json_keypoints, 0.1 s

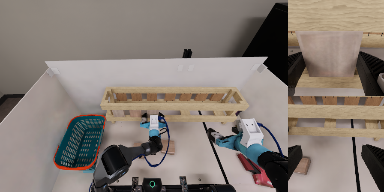R 203 -276 495, 79 4 -61, 4 -100 -1, 95. L 415 18 310, 97 -2 -24, -2 -100 1, 77. Camera -49 71 1009, 67 1 -74, -1 -100 -2
{"right": {"points": [107.8, -281.5, 567.6, 200.4, -219.0, 495.4, 205.4, -333.7, 493.8]}, "left": {"points": [298.9, 20.2, 338.6, 414.7, -30.1, 310.1, 416.1, 66.5, 309.5]}}

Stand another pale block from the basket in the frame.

{"right": {"points": [107.8, -281.6, 567.6, 200.5, -219.1, 495.5, 205.5, -333.8, 494.0]}, "left": {"points": [300.5, 22.5, 328.1, 417.5, -9.4, 306.4, 419.3, 46.3, 306.1]}}
